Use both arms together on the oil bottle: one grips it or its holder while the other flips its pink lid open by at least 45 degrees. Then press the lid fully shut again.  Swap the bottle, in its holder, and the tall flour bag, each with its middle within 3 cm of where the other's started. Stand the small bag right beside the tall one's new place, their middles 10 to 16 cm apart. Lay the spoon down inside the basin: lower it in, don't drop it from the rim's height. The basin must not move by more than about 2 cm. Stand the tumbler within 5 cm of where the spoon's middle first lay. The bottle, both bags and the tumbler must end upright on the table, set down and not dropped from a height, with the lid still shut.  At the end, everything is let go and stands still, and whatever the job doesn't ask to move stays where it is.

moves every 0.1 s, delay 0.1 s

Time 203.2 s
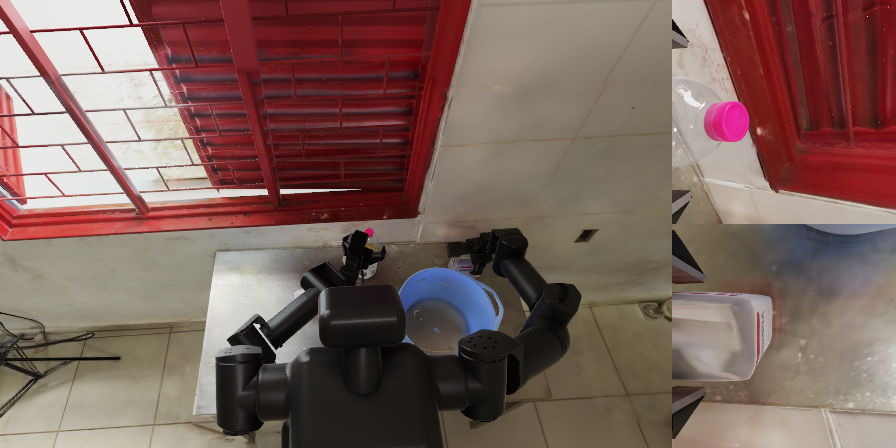C556 R614825424494597525492475596085e620736333 L524799433536535586592501461107e443769326

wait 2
R500500500500500500460 L500500500500500499460
R500500500500500500460 L500500500500500499460
R500500499500500500460 L500501500500500500460
R500502497499500500460 L500501500500500500460
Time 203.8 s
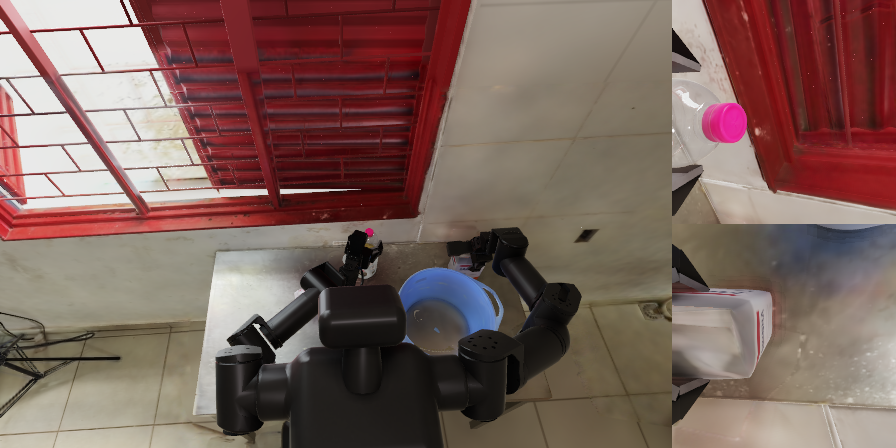C556 R614824425494596526492474596066e620736333 L524799434537534586592500461068e443769326

R500503497499500500460 L500501500500500500460
R500503497499500500460 L500502500500500500460
R500502497499500500460 L500502500500500500460
R500503497 L500502500500500501460
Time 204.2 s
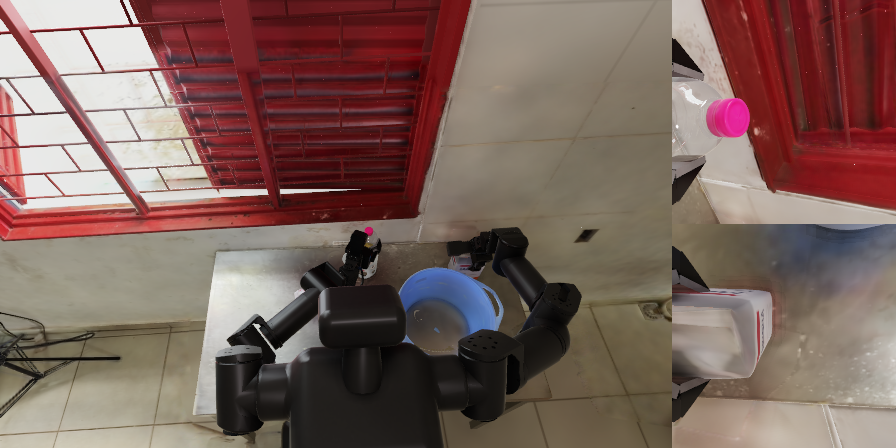C556 R614824425494596526492474596065e620736333 L524799434537534587592500461064e443769326

R500503497 L500502499
R500503497 L499501499
R500503497 L499501500
R500503497
R500503497
R500503497
R500503497
R500503497
R500503497
R500503497
R500503497
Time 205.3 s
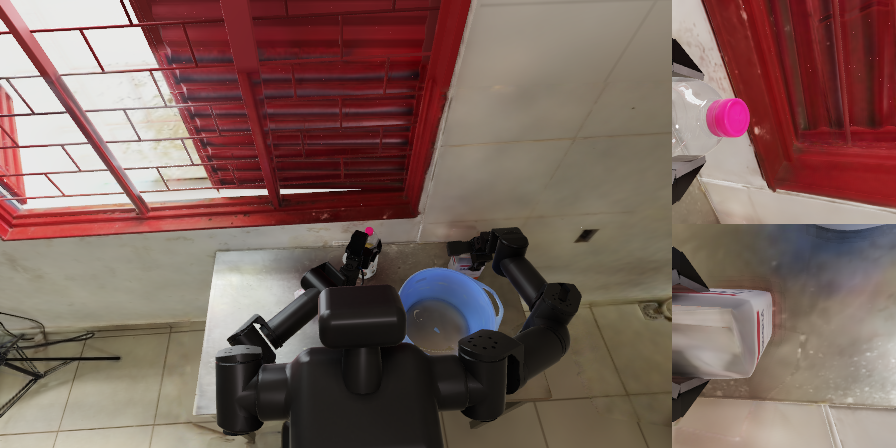C556 R614824425494596526492474596065e620736333 L524799434537534587592500461064e442769326

R500503497
R500503497
R500503497
R494491499 L493490499500502500490
R488480500 L486480498500505500490
R477481507 L475480499501508499490
R471485514503501501490 L471481499503511498490
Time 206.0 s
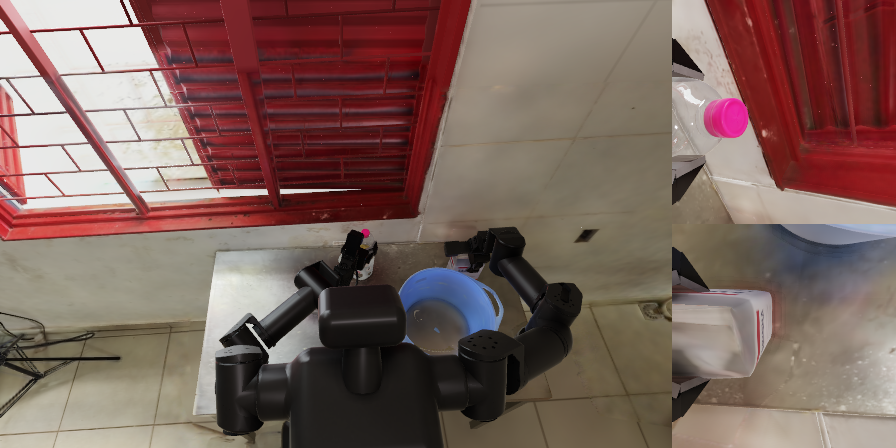C556 R610822423495597522492477597064e621736333 L518798431542538582589500454064e434767325

R465489516503502501490 L468483499503511498490
R464490516503501501490 L469483500503511497490
R465490516503501501490 L470482500504512497490
R466491515503501500490 L469482500504512498490
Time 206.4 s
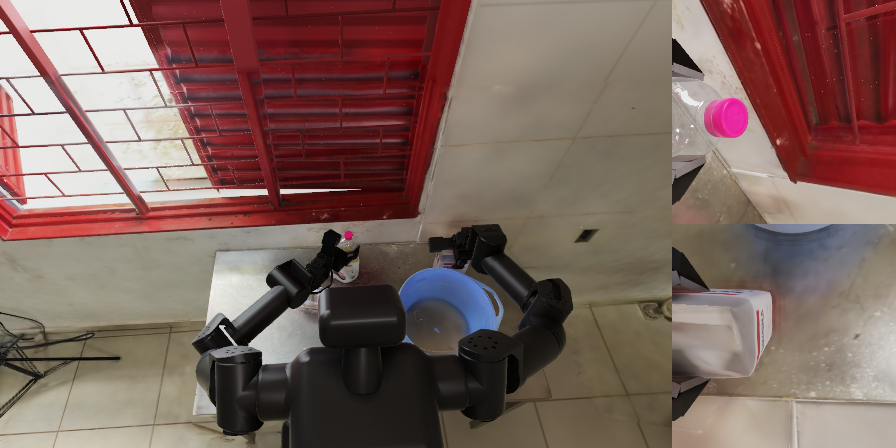C556 R596821426495597523495477597064e617738336 L504798428556538574580500439064e419763323

R465491515503501500490 L469483499503511498490
R464491515503501501490 L470482500503511497490
R464491514503501501490 L472483500504511497490
R465491513 L472485501504511498490e485491494
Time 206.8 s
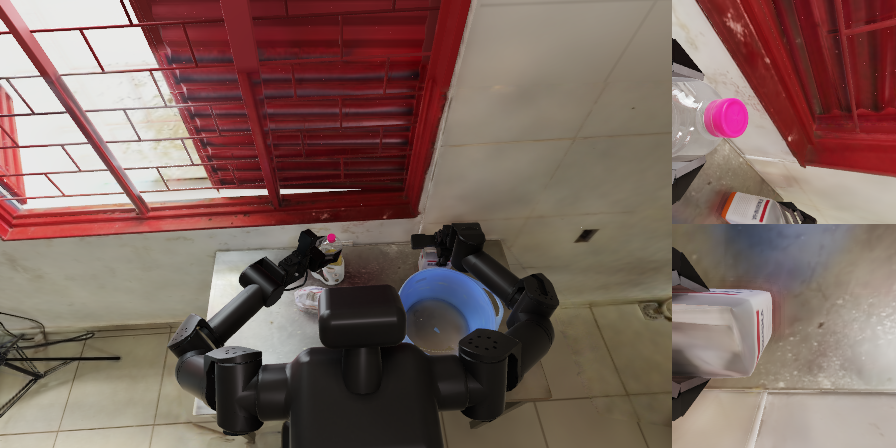C556 R582821428496597524497476597064e611741340 L490798425568537563568499427064e408757320

R464491512 L478486501503509499490e490494496
R464490512503501500490e481509510 L484486501503506498490
R464490512503501500490e480510509 L489488500503506497490
R463492510503501502490 L490491501503506498490
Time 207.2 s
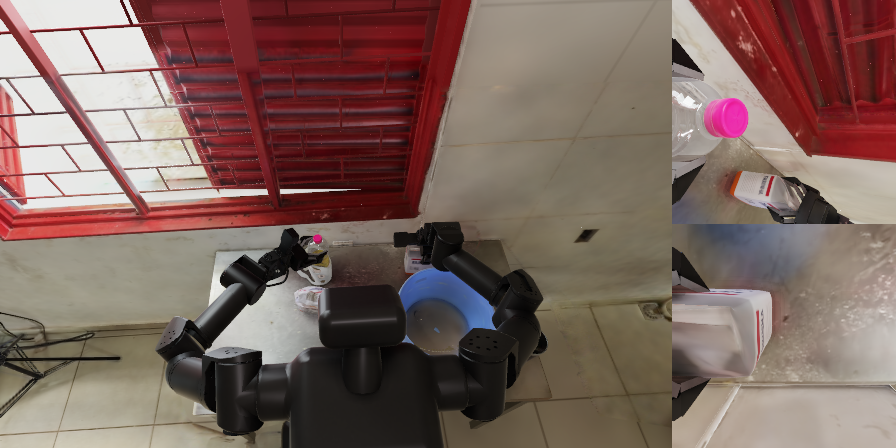C556 R566821430496597525498475597064e603745344 L480798424575537555559499420064e403755318

R464492509502501501490 L495492502503504498490
R465492509502502501490 L500490503503502498490
R464491509503501501490 L504489502503502498490
R465491508503501500490 L504490502503503498490
